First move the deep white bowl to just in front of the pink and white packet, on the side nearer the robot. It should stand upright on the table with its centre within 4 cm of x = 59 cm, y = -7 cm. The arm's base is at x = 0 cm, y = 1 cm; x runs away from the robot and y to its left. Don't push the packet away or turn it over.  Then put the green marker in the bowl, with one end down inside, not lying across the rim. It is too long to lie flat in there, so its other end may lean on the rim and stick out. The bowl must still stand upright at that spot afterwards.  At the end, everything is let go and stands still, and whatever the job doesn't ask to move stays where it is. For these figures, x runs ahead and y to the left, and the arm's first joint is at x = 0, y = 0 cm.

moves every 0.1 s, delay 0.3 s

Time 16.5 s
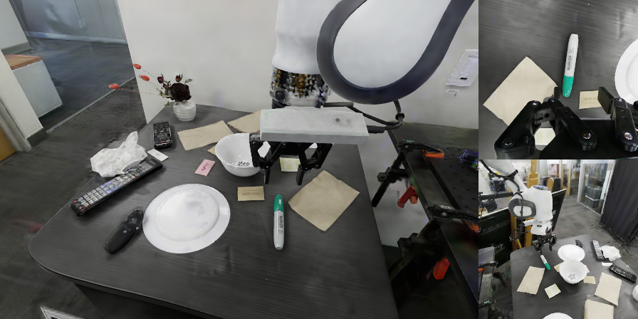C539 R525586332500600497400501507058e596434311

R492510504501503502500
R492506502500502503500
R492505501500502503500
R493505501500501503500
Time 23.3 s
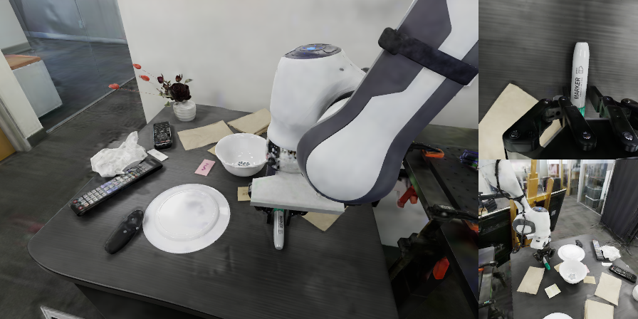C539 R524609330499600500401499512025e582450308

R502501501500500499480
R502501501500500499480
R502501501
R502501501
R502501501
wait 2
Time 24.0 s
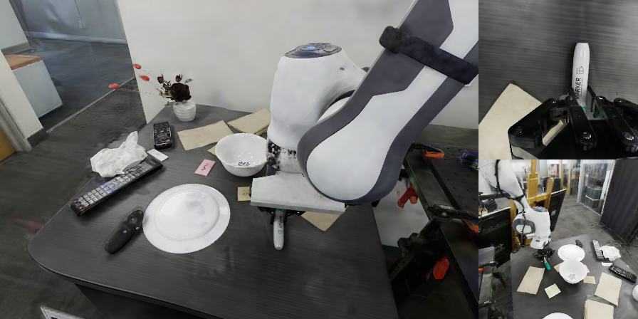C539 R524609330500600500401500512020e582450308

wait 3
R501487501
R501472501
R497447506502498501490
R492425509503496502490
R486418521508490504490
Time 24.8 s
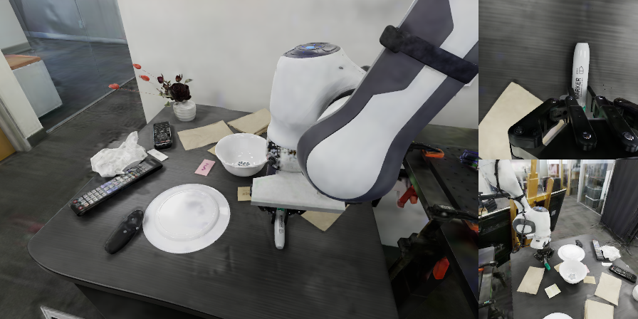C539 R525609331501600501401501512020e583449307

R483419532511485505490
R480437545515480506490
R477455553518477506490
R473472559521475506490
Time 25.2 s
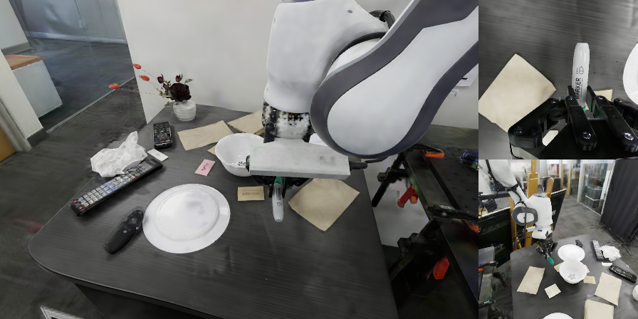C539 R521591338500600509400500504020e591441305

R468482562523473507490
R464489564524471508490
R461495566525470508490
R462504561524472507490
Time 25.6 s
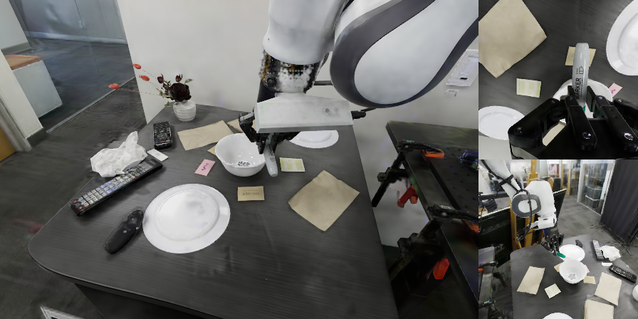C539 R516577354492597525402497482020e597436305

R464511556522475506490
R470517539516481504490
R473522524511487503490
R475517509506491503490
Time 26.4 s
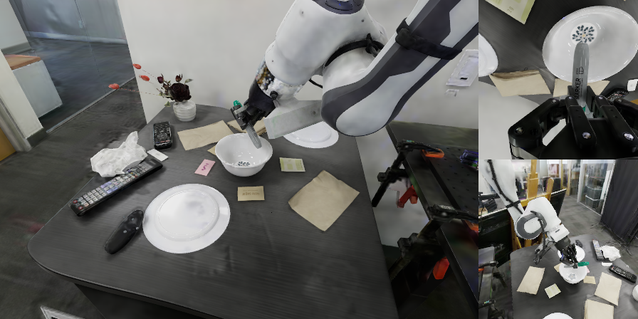C539 R507580382473583548414502448020e584450303

R482498498501496503490
R485500499500497503490
R490501500
R495501501
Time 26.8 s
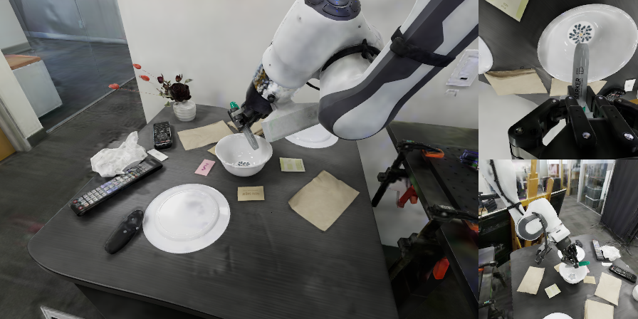C539 R505581381471583548416502446020e583451303

hold
hold
hold
hold
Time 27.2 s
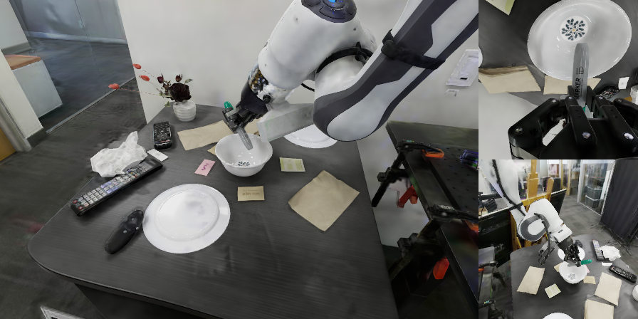C539 R502581381468582548417500444020e582452304

hold
hold
hold
hold
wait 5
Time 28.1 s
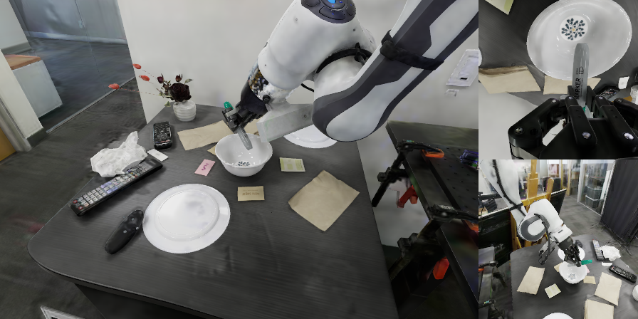C539 R501581381468582548417500445020e582452304

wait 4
R502514500
R502525500
R501533501
R499528503
R496526505
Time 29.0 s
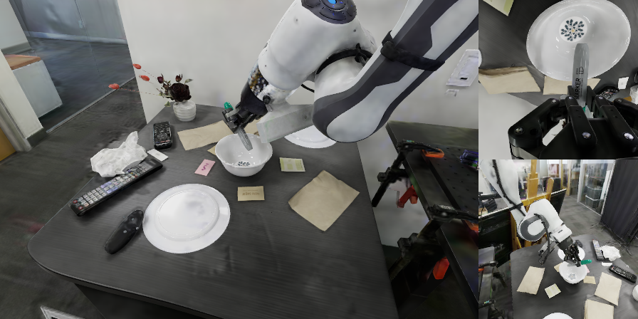C539 R502582381468582547417500445020e582453304

R493523505
R491522504
R491521504
R491519504
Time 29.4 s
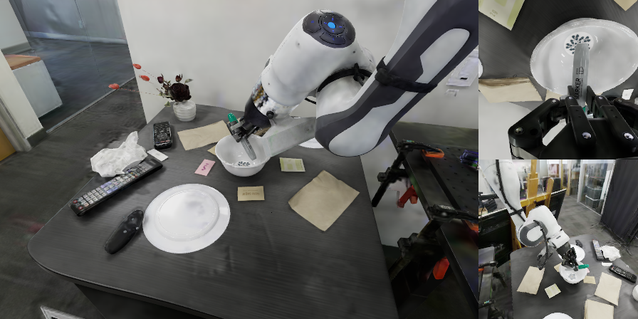C539 R504589380469582547417501444020e579457304

R492517504
R492516503
R493516503
R493515503
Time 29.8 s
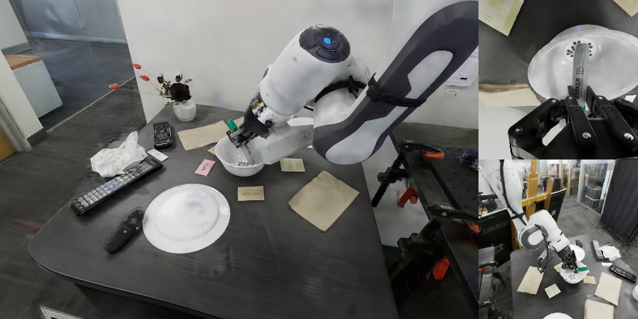C539 R504594381469582548417502444020e577461304

R493512503
R493510503
R493507502
R493506502
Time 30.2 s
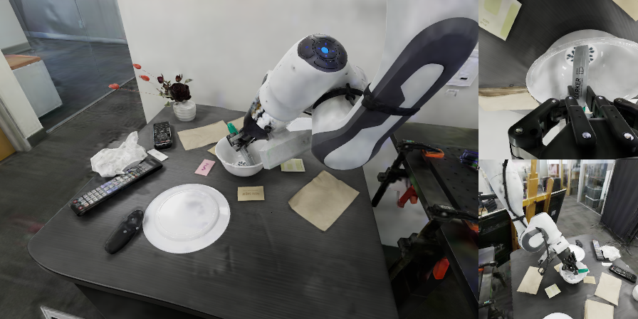C539 R504596381469582548417502444020e576463304

R493506502
R494506502
R495506502
R496505502
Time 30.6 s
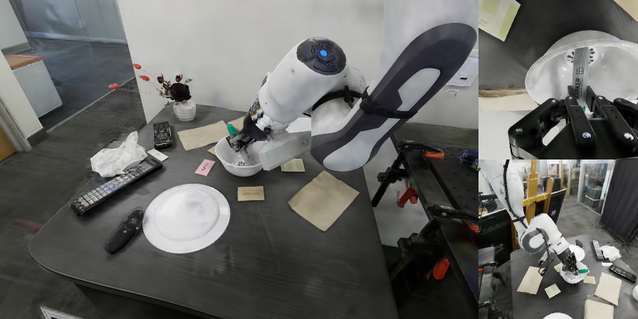C539 R503597381469582548417501444020e575464305

R498503501
hold
hold
R500498499
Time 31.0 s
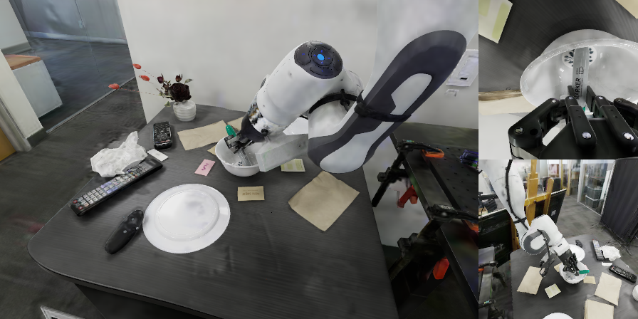C539 R502598381468582548417500445020e574466305

R501498499
R501499499
R501499499
R501499499
R501499499
R501499499
R501499499
R501499499
R501498499
R501498499
R501498499
hold
R501499500
R501499500500500499518
R502499500500500499518
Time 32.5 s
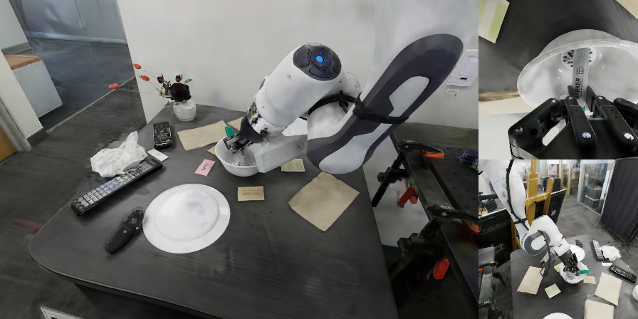C539 R502599381468582548417500444020e574466305

R502499500500500499518
R502499501500500499511
R502499501
R502500501
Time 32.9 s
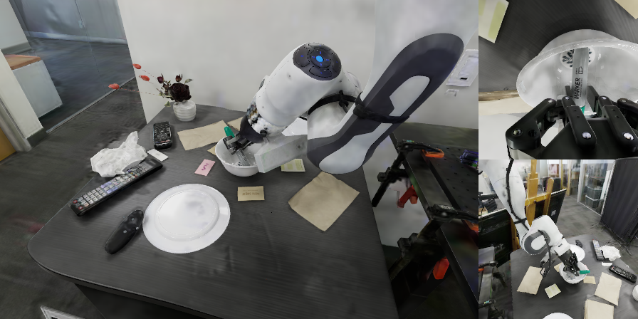C539 R501598381468582547417500444037e574466305

R502500501
hold
hold
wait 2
R505484491
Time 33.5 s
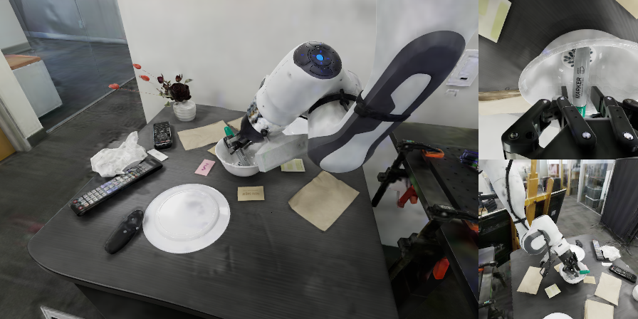C539 R502598381468582547417500444038e574466305

R511468483
R513452480
R513442479
R512437484499500500540
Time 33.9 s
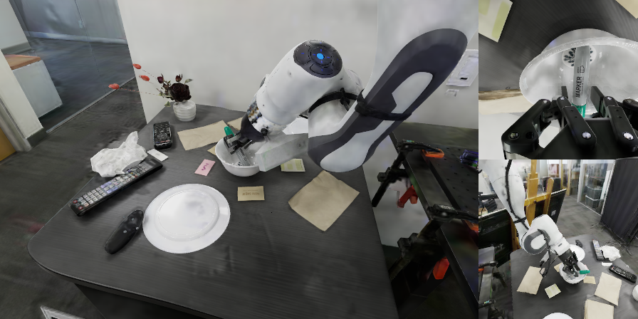C539 R502596381468582548417500444038e577463304

R510435490499501500540
R508454494498501500540
R506473496498500500537
R504490497499500500528
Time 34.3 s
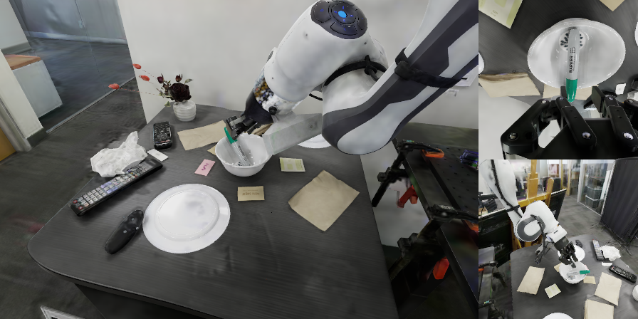C539 R504581376468581549417501444045e584453299

R501497500500500500518
R499499500501500501508
R497498500
R496498500
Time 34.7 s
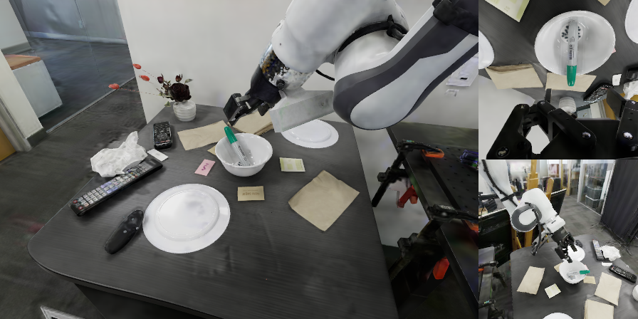C539 R506572375469582547417500445083e590445299

R496498501
R497498502
R497499502
R498499502
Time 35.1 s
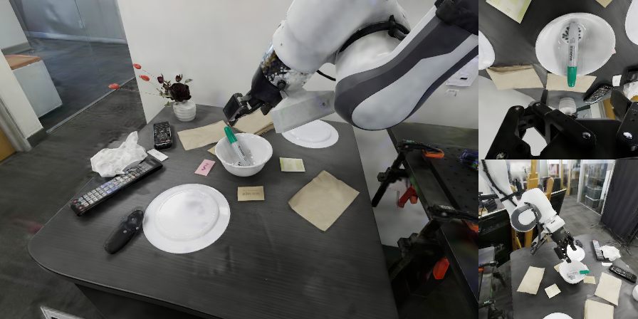C539 R507572375469582547417500445087e591445299

R498500502
R498500502
R498501501
R498501501
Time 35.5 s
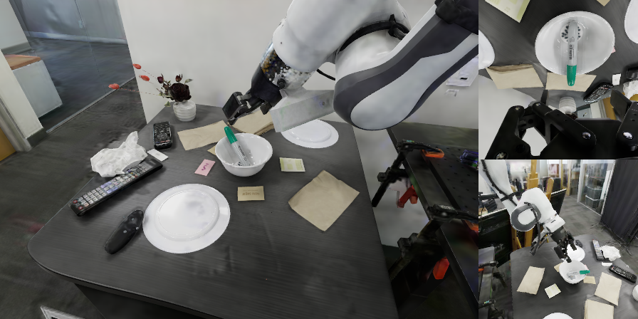C539 R506571375469582548417500445087e591445299

hold
hold
hold
hold
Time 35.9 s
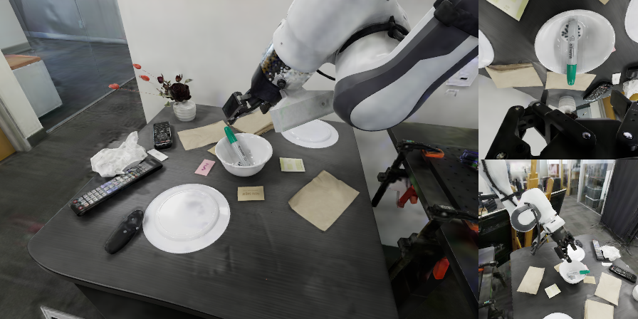C539 R506572375468582548417500445087e590445298

hold
hold
hold
hold
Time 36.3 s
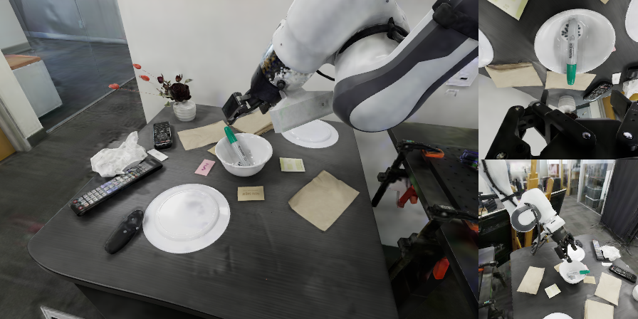C539 R506572375468582548417500444087e590445298

hold
hold
hold
hold
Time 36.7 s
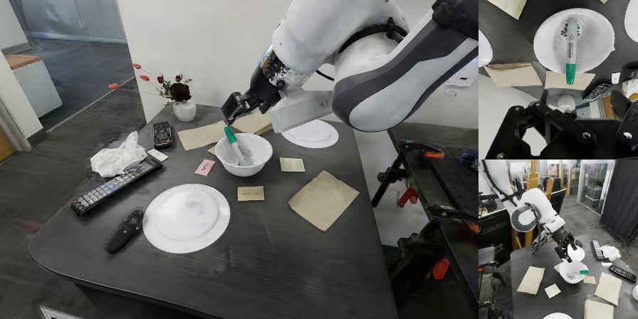C539 R506571375468581548417500444087e590445298

hold
hold
hold
hold
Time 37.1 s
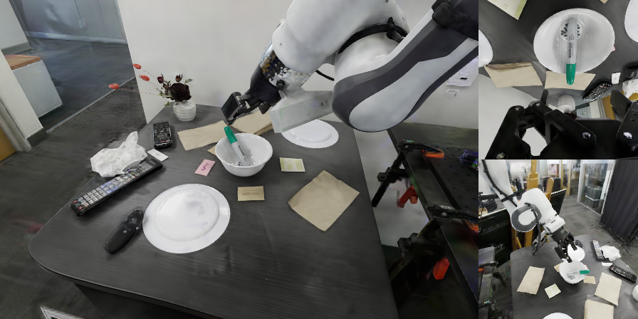C539 R506571375468581548417500444087e590445298

hold
hold
hold
hold
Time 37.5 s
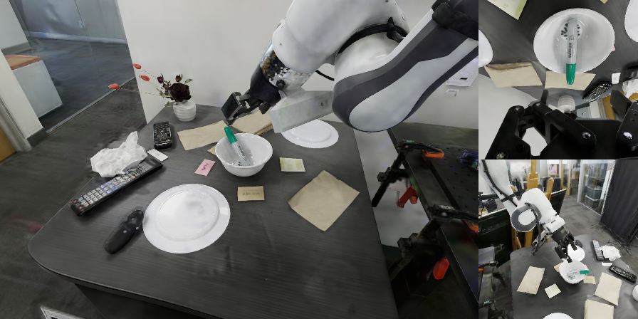C539 R506571375468581548417500444087e590445298

done
